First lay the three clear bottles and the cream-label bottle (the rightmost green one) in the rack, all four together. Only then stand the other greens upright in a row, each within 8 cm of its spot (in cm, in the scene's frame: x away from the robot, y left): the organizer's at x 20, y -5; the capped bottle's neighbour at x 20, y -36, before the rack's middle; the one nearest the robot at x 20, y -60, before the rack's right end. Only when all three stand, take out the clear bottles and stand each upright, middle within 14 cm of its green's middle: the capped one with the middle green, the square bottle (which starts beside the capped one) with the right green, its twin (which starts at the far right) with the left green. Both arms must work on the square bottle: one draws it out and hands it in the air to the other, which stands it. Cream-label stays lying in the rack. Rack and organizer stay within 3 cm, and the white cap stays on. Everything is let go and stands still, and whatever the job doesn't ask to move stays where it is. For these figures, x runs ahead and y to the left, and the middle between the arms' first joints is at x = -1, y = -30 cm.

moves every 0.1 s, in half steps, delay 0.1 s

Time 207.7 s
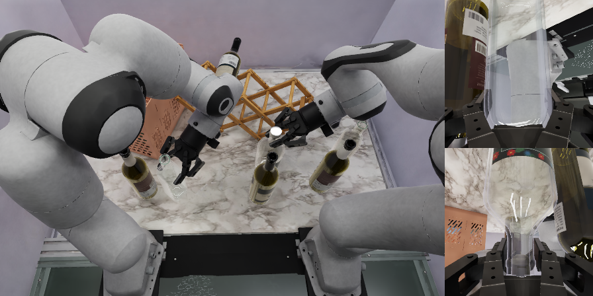C561 R543687361420556476527499404029e594570288 L466695334443550434576500435059e454576311

R497512504 L503526505
R497508504 L503520505
R497504504 L503514505
R497500504 L503512505
R497498506 L503510505
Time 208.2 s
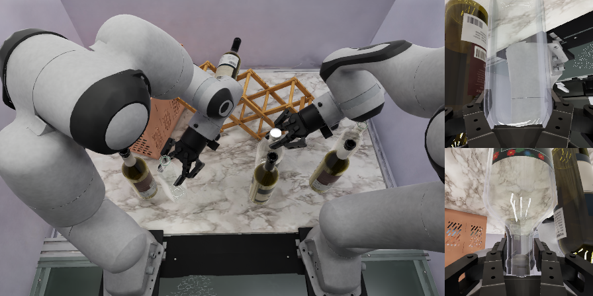C561 R543689361420555476527498404029e593570290 L466697334443549434576499434059e455576313

R497498506 L503510505
R497500504 L502508502
L500506500
L500504500
hold
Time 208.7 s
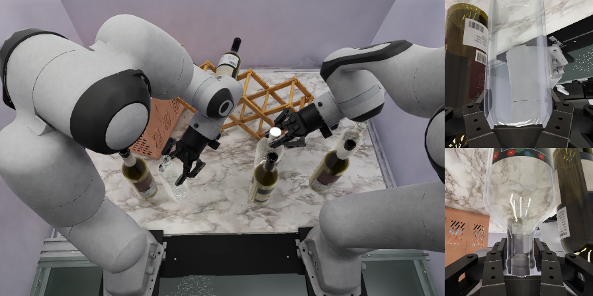C561 R543689362419555478526499403029e593570290 L466698335444550435576499434059e455576313

hold
hold
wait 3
R500500498500500500531 L498500498500500500526
R500500498500500500531 L498500498500500500526
R500500498500500500531 L498500498500500500526
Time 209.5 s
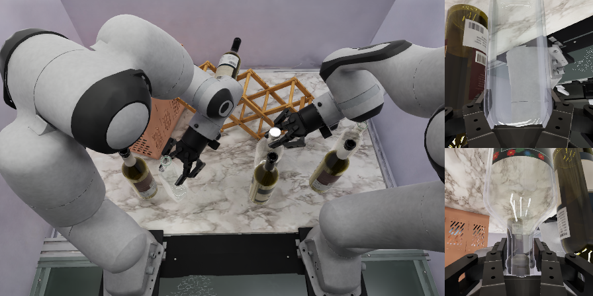C561 R542689362419555478526499403034e593570290 L466699335444550435576499434063e455576313

R503500496500500500521 L498500498500500500518
R503500496500500500509 L498500498500500500505
R503500496
R503500496
R503500496
R501500496
R501502496
R501502494
R501502494
R509492497 L507492507
R518482501 L512486514
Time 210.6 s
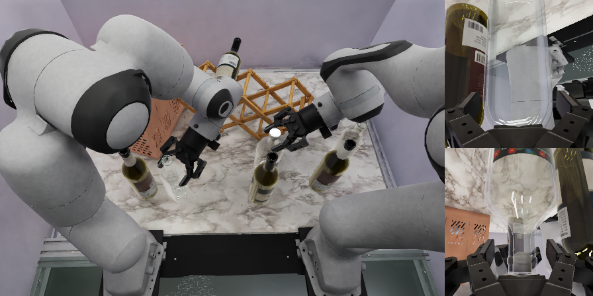C561 R542689362419555478526499403060e594570290 L466699334444550434576499434085e455576313

R539458509 L527468531
R559438512 L541450548
R572422518 L551438557
R579414524 L556436562
R567428522 L550448551
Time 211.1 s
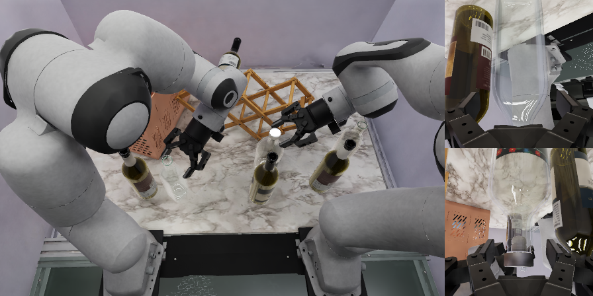C561 R549682363418553478527501404060e595571286 L470693340444551435576500435085e455577313

R554446515497500493500 L542464540
R535470510495500493500 L530482523
R524486504493500493500 L520496512495500503500
R518496503493500493500 L515504505493500503500
R516498501493500493500 L514504502493500503500
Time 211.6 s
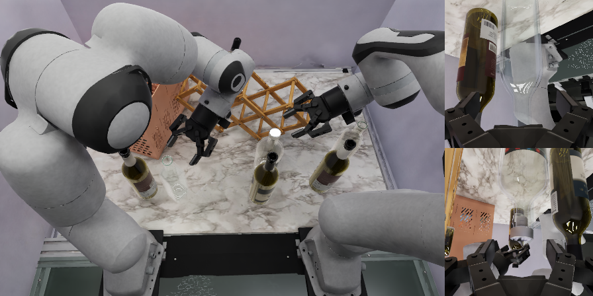C561 R555674365418553480526503403060e596571280 L474686345445553436576500435085e456577314

R516498501493500495500 L514504502495500503500
R516498501493500495500 L516502503
R513496504495500495500 L516502503
R509498506 L512502502
R503500505 L508500499
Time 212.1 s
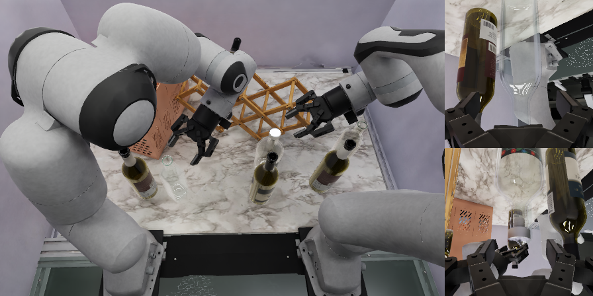C561 R556674365419554478526500403060e596571280 L475687346444551435575500434085e457578315

L505500497
R498504500 L503498496
R498506500 L501498496
R500504500 L501498496
R500504500 L501498496
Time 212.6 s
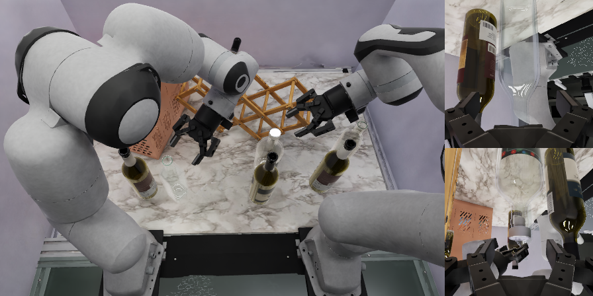C561 R557673365419555478526499403060e596571280 L476687346443550435575500434085e458578317

R502504500
hold
hold
hold
hold
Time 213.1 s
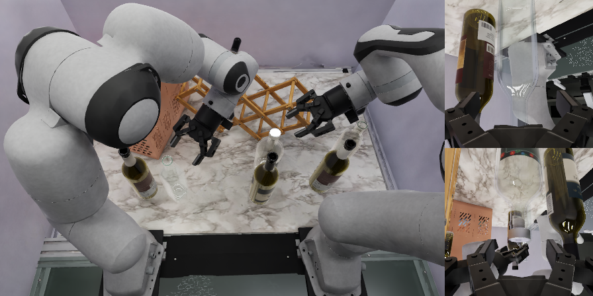C561 R557674365419555478526499403060e595571281 L476687346443550434576499434085e458578317

hold
hold
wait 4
L498502498
hold
hold
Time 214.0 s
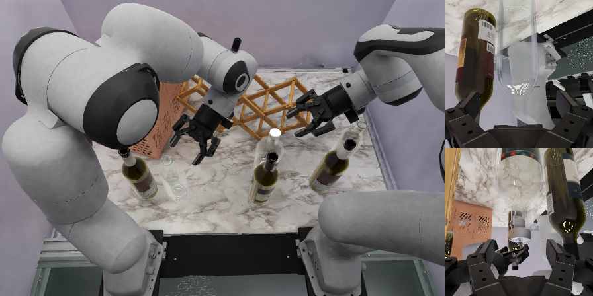C561 R557674365419555478526499403060e595571281 L476687346444550435576500435085e458578316

hold
hold
hold
hold
hold
